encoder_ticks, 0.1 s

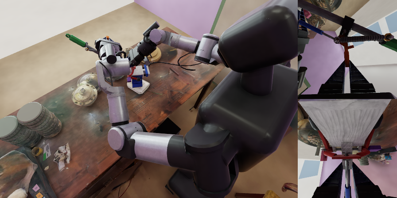R joints -75 -23 31 -37 -81 53 44, 627 1 207, 40 59 -71, -82 58 2, 28. L joints -59 32 -17 -85 41 43 -72, 664 44 412, 84 -47 -27, 55 73 40, 14. Camera 49 386 910, 37 -39 -85, -72 -69 0
1199,1786,2396,1624,1122,2652,2547,28,1376,2411,1851,1080,2511,2542,1226,14

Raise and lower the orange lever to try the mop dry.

1199,1786,2396,1624,1122,2653,2547,1,1392,2408,1819,1043,2434,2540,1241,0
